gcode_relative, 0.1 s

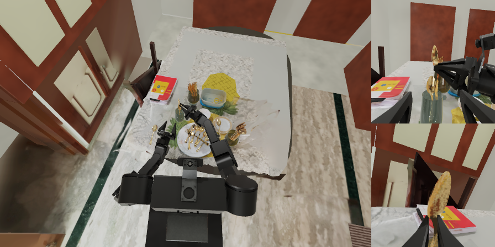R 595 59 195, 58 80 14, 75 -59 31, 9. L 454 115 196, 94 -26 23, -28 -96 8, 56. Camera -132 13 1248, 49 1 -87, 4 -100 1

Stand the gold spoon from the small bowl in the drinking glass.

T1 G91 G1 X-0.8 Y-0.4 Z-4.5 A0.1 B-0.3 C0.0 S0.0
T2 G91 G1 X0.0 Y0.0 Z0.0 A0.0 B0.0 C0.0 S56.2
